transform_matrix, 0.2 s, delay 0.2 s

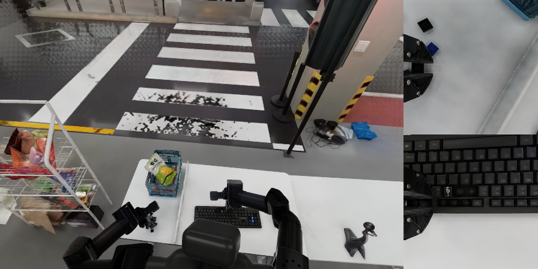R 478 -127 39, 5 0 -100, 100 5 5, 15. L 356 343 20, 19 -29 -94, -84 -55 0, 15. Camera -101 31 1332, 69 3 -72, 6 -100 2
right matrix: -0.049 0.998 0.045 0.478 0.999 0.049 0.001 -0.127 -0.001 0.045 -0.999 0.039; gripper: 0.015
left matrix: 0.515 -0.836 0.189 0.356 -0.784 -0.548 -0.291 0.343 0.347 0.002 -0.938 0.020; gripper: 0.015

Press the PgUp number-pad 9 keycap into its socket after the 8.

right matrix: -0.048 0.998 0.046 0.479 0.999 0.048 0.002 -0.129 0.000 0.046 -0.999 0.038; gripper: 0.003
left matrix: 0.515 -0.836 0.188 0.356 -0.784 -0.548 -0.291 0.343 0.346 0.002 -0.938 0.020; gripper: 0.006
